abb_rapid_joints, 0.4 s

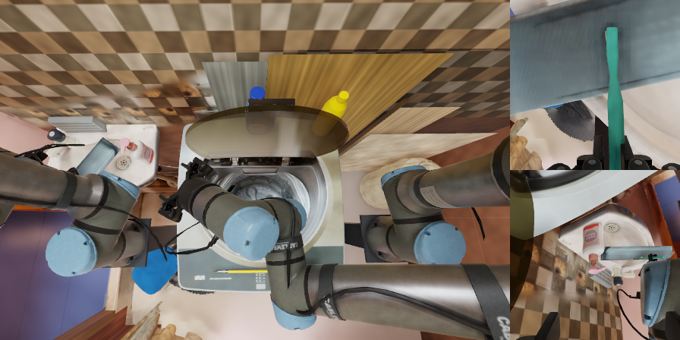R joints 8 -103 -115 -7 61 -153, 170 211 252, 38 67 -64, -86 51 2, 88. L joints -20 -107 -142 -31 96 25, 210 716 -65, -13 -13 -98, 70 -71 0, 16. Camera 72 9 761, 24 -1 -97, -2 -100 1
T_ROB_R: MoveAbsJ [7.9,-103.4,-114.7,-7.3,60.6,-152.8], vmax, fine, tool0;
T_ROB_R: g_MoveTo 87.6;
T_ROB_L: MoveAbsJ [-20.2,-107.1,-142.3,-31.1,95.8,24.6], vmax, fine, tool0;
T_ROB_L: g_MoveTo 16.2;

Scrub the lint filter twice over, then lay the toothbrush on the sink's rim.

T_ROB_L: MoveAbsJ [-16.1,-107.2,-141.6,-32.7,96.6,25.9], vmax, fine, tool0;
T_ROB_L: g_MoveTo 0.5;
